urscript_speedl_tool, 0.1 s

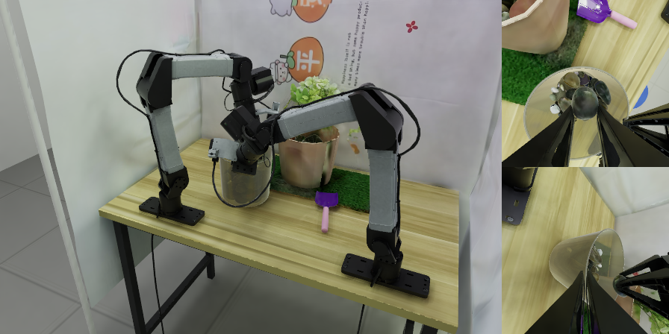R -35 522 1001, -27 65 71, 13 -71 70, 7. L 10 502 1089, 23 96 -14, 1 -15 -99, 34. Camera 676, 0 47 88, 100 0 0

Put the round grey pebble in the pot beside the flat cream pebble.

speedl(in_tool([0.003, 0.002, -0.003, 0.00, 0.00, 0.00]), a=5) # right
rq_move(252) # right
speedl(in_tool([0.138, -0.032, -0.046, 0.17, 0.03, 0.63]), a=5) # left
rq_move(182) # left
